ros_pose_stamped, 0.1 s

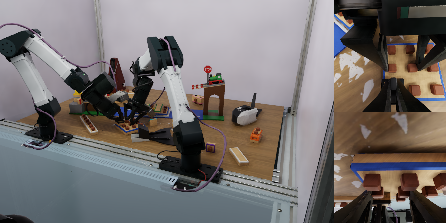R 203 44 32, -44 25 -86, -49 -87 0, 45. L 179 75 48, 60 -33 -73, -49 -87 -1, 5. Camera -722 -550 503, 85 38 -37, 41 -91 0
right_pose: {position: {x: 0.2025, y: 0.0440, z: 0.0316}, orientation: {x: -0.933, y: 0.246, z: 0.253, w: 0.065}}
right_gripper: {position: 0.0450}
left_pose: {position: {x: 0.1794, y: 0.0749, z: 0.0481}, orientation: {x: 0.899, y: -0.238, z: 0.357, w: 0.088}}
left_gripper: {position: 0.0052}

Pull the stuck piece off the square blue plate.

right_pose: {position: {x: 0.2020, y: 0.0453, z: 0.0309}, orientation: {x: -0.934, y: 0.243, z: 0.253, w: 0.067}}
right_gripper: {position: 0.0323}
left_pose: {position: {x: 0.1935, y: 0.0563, z: 0.0829}, orientation: {x: 0.882, y: -0.213, z: 0.402, w: 0.121}}
left_gripper: {position: 0.0000}
